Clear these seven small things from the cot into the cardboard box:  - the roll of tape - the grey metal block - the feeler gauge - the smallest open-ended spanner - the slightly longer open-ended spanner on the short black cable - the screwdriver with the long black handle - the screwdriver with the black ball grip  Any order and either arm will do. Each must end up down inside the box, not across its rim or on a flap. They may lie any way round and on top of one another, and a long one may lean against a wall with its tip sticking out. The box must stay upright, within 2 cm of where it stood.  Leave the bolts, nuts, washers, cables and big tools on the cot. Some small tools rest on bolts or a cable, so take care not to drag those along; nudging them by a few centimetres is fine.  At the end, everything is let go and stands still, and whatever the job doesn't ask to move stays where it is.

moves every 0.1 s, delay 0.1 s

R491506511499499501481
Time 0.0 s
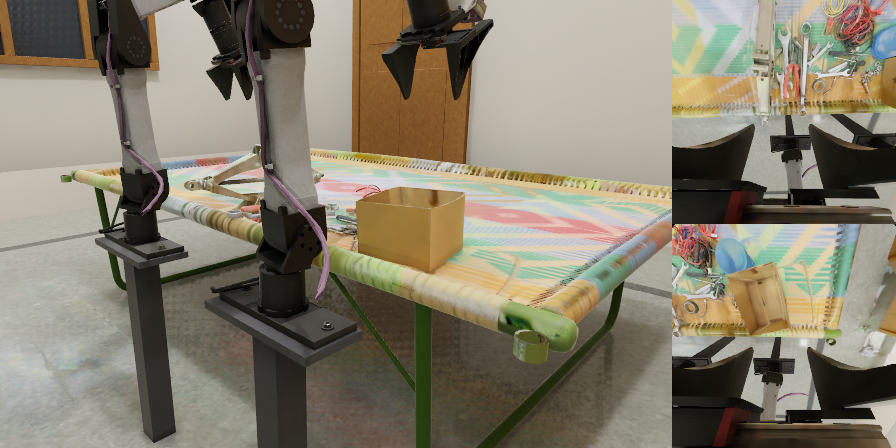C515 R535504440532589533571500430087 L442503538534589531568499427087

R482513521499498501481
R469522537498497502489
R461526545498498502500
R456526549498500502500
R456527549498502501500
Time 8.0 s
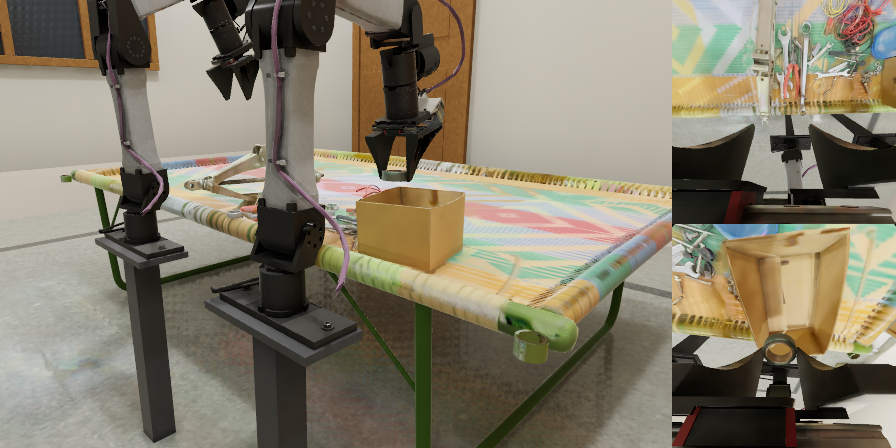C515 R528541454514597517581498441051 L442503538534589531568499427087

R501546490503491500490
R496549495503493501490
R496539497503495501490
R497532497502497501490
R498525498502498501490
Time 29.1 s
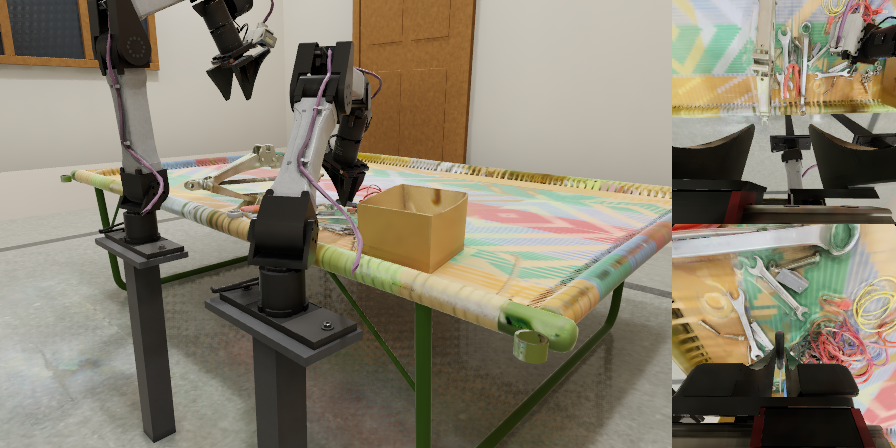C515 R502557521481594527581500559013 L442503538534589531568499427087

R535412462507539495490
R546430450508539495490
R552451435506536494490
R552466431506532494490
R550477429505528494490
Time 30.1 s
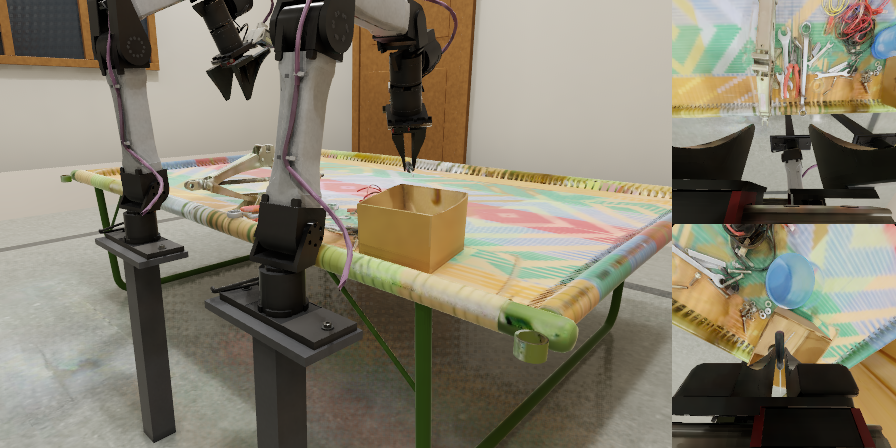C515 R536537474513592536599491487013 L442503538534589531568499427087

R514539475502508495490
R505547485500504497490
R502537491501502497490
R504528493501502496490
R505520495501502496490
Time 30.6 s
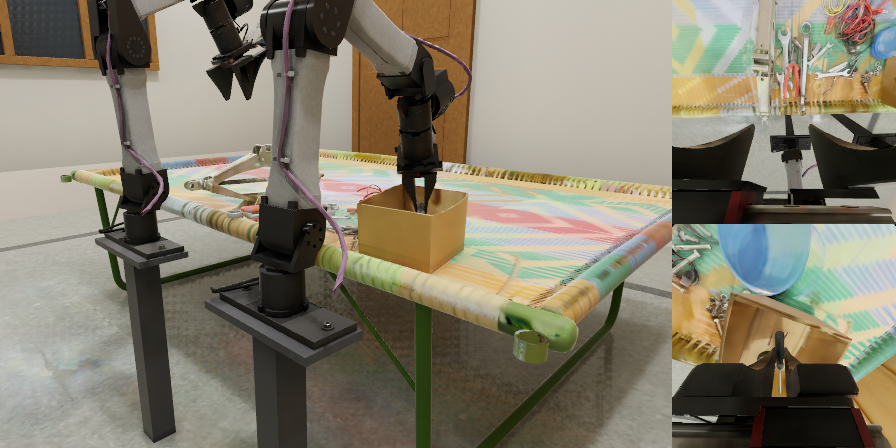C515 R537558469516592536598490482013 L442503538534589531568499427087

R505518495501502497490
R505509495500502497490
R505503495
R506498496500502498490
R507496497500502497490
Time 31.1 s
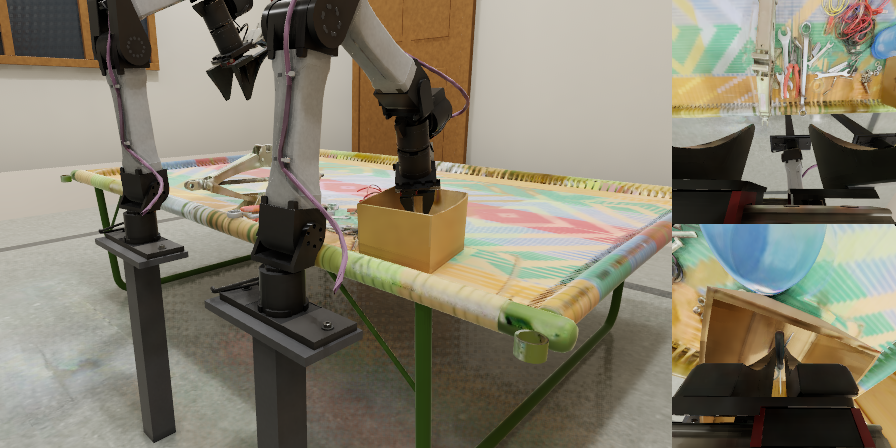C515 R537564468516592536598489482013 L442503538534589531568499427087

R507496497500502497490
R507496497501502497490
R507496497501502497490
R507496497500502497490
R507495497500502497490
R507495497500502497490
R507495497500502497490
R507495497501502497490
R507495497501502497490
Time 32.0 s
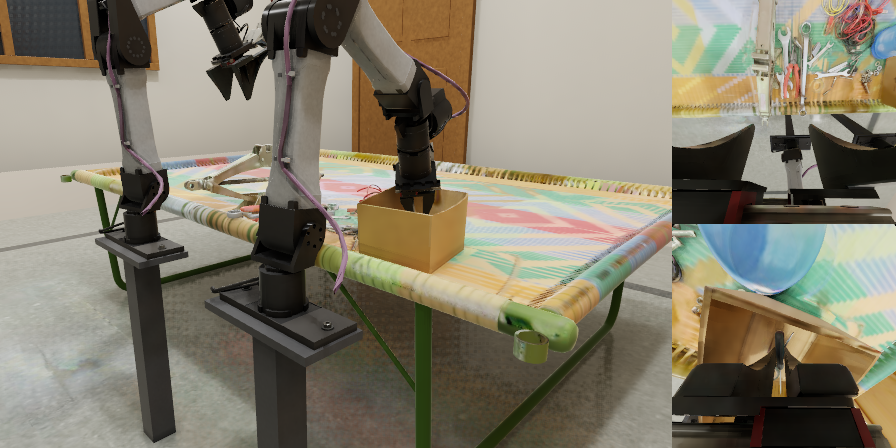C515 R537564468517592536598489482013 L442503538534589531568499427087

R505495498
R504496499
R503495499
R503495499
R503496499
R503496499
R503496499
R503496499
R503496499
R502496499
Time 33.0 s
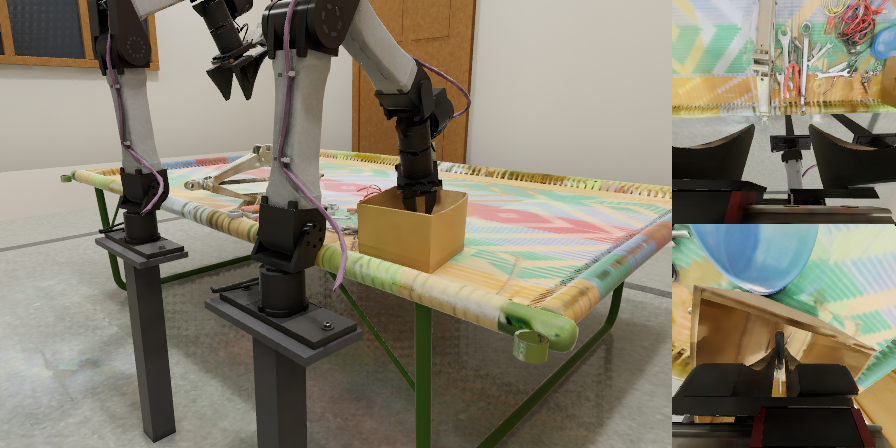C515 R538564468518592536597488481013 L442503538534589531568499427087

R501496499
R501495500
R501495500
R501495500
R501495500501500499514
R501494501501500499513
R501494501501500499511
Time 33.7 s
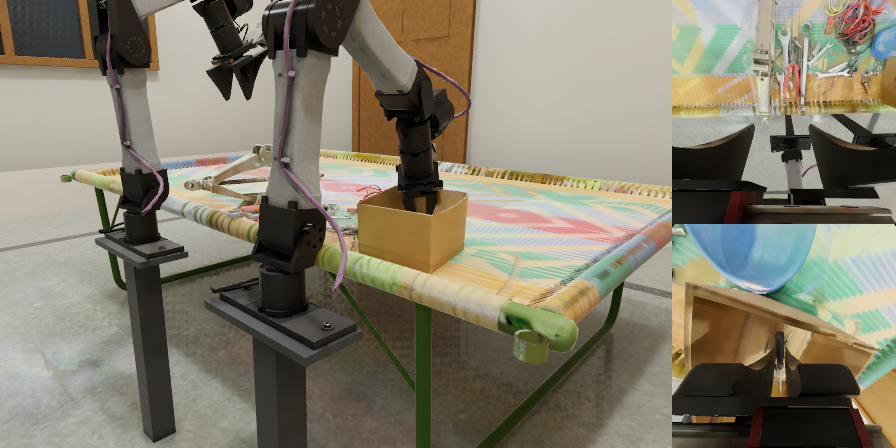C515 R538564467519592535597488481025 L442503538534589531568499427087

R501494501
R501479501
R501463501
R504436505503500498500
R508416510506500495500
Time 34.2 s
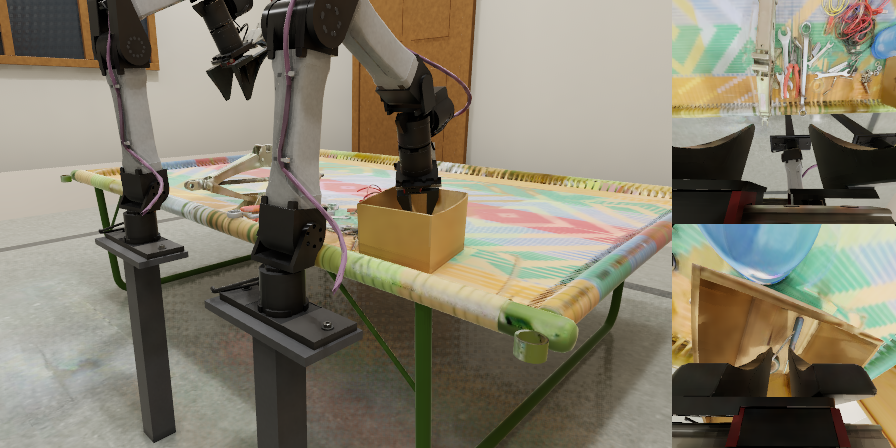C515 R536558465515594531598491481025 L442503538534589531568499427087

R496415522507495495510
R482423532506491497510
R463451545504485499506
R449475557503480501500
R441500559498478504500
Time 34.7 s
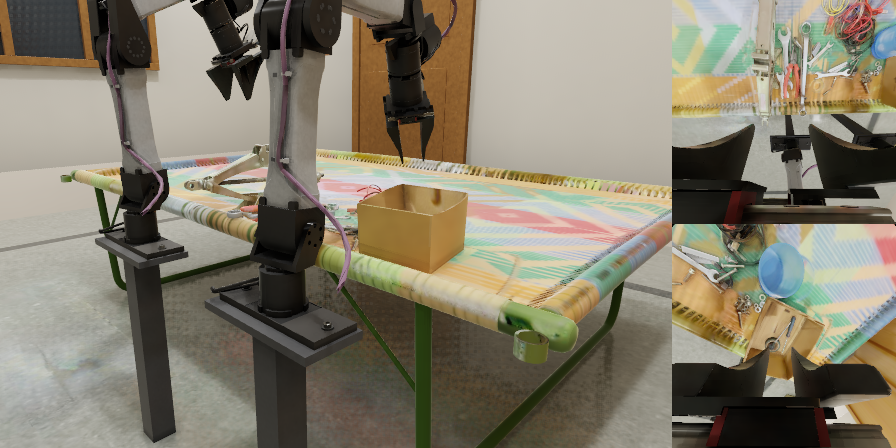C515 R528530477514591539599486496035 L442503538534589531568499427087

R439510557496478506500
R440516556497476506500
R440520555498474506500
R441530553498471506500
R442538551497468506500
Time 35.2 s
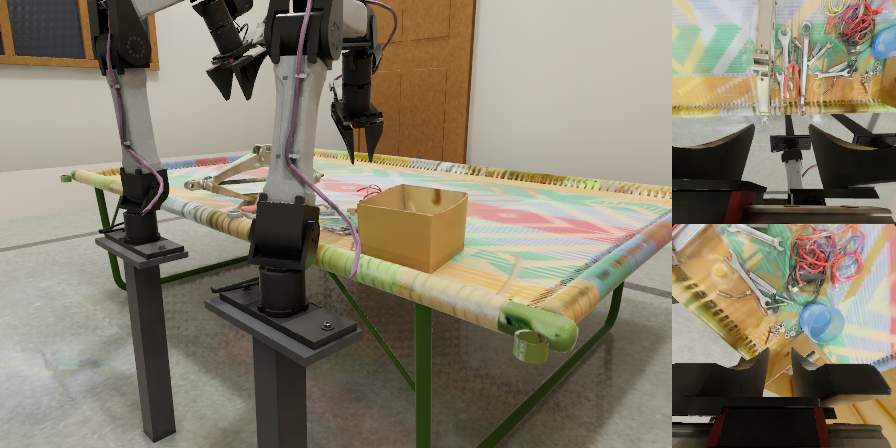C515 R505538499497594535595492529035 L442503538534589531568499427087

R445544549497466505500
R446547549498465505500
R451545544499467505500
R455542539499470505500
R468535527500479504500
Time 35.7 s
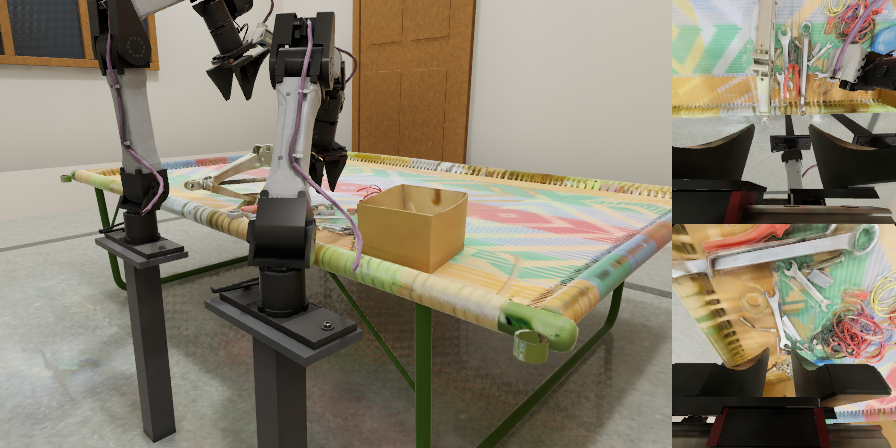C515 R487558516481595523576500565035 L442503538534589531568499427087

R478529517501486504500
R486517510501492503500
R489510504500495503500
R489510501499496503500
R489510501498496503500
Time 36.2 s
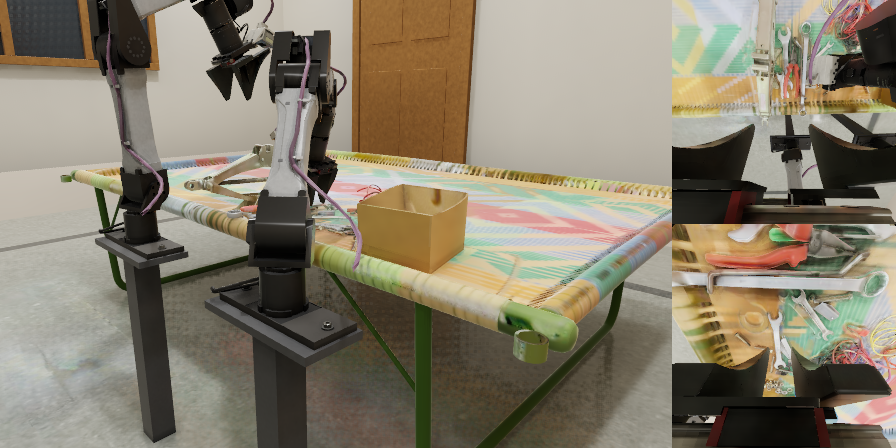C515 R484563520478595523570498572035 L442503538534589531568499427087

R489510500498497503500
R489510499498497503500
R489510499498497503500
R489510499498497503500
R489510499498497503500
R489510499497498503500
R489510499497498503500
R490510499498498503500
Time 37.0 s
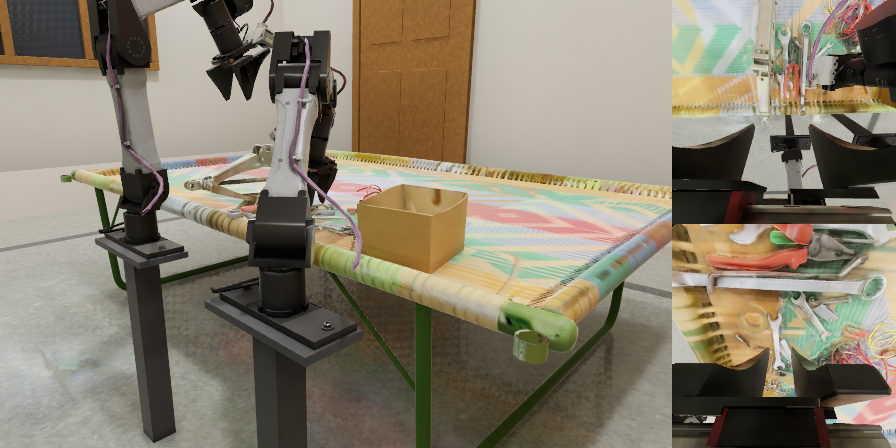C515 R484563520478595523569499573035 L442503538534589531568499427087

R492507499498498503500
R492507499498498503500
R492506499498498502500
R493506499
R493506499
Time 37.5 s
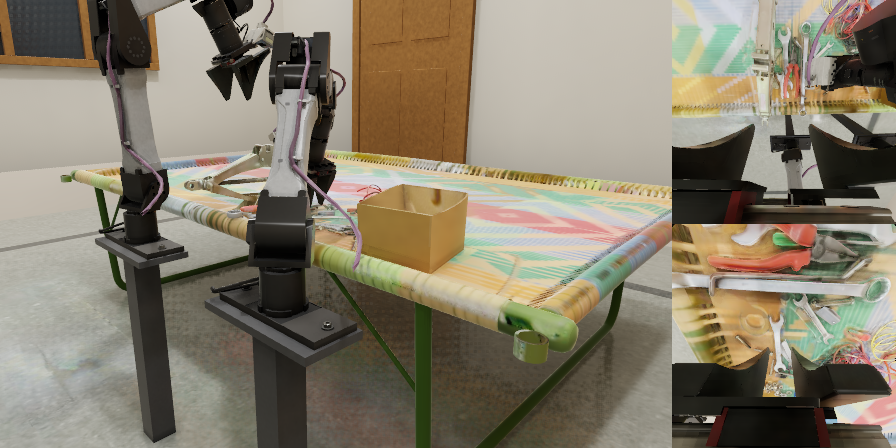C515 R483564520477595523568499573035 L442503538534589531568499427087

R493506499
R493506499
R493506499
R494505499
R496502500
R498499501
R499498502
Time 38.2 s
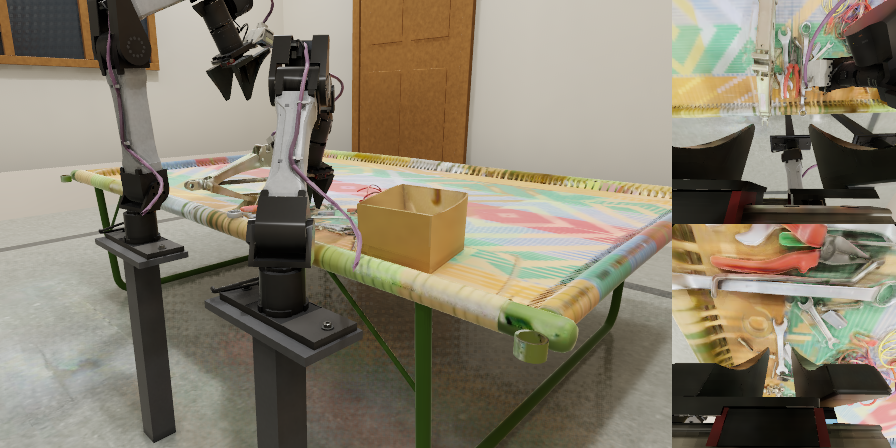C515 R482566520475595520567502574035 L442503538534589531568499427087

R499498502
R499498502
R499498502
R500497502
R500497502
R500497502
R500497503
R500497503
R500505502
R500513501
R500519499
R500521494
R500519495
R500517496
